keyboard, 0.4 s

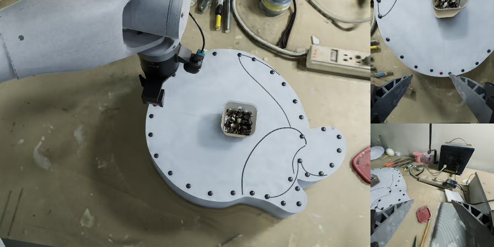R 451 642 164, -14 58 80, 98 -4 19, 82. L -50 707 318, 0 100 0, -22 0 -98, 83. Camera 852, 0 95 32, 100 0 0

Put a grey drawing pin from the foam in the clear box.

L> f5 x55
